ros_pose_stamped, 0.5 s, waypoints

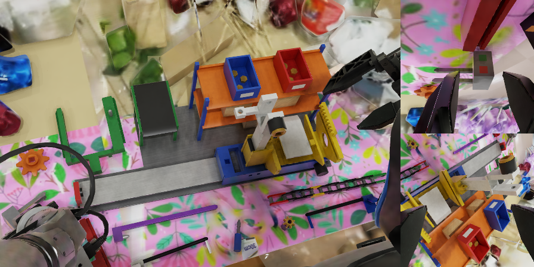R 238 -125 215, 0 68 -74, 44 66 61, 80. L 242 320 38, 37 35 -86, -48 86 14, 41. Camera 20 194 715, 40 -21 -89, -28 -95 10
right_pose: {position: {x: 0.2383, y: -0.1248, z: 0.2146}, orientation: {x: -0.209, y: -0.908, z: -0.354, w: 0.079}}
right_gripper: {position: 0.0799}
left_pose: {position: {x: 0.2418, y: 0.3201, z: 0.0375}, orientation: {x: -0.225, y: 0.938, z: 0.130, w: 0.230}}
left_gripper: {position: 0.0408}

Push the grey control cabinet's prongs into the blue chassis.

right_pose: {position: {x: 0.2383, y: -0.1248, z: 0.2146}, orientation: {x: -0.210, y: -0.908, z: -0.354, w: 0.078}}
right_gripper: {position: 0.0806}
left_pose: {position: {x: 0.2463, y: 0.3273, z: 0.0242}, orientation: {x: -0.230, y: 0.936, z: 0.134, w: 0.230}}
left_gripper: {position: 0.0425}
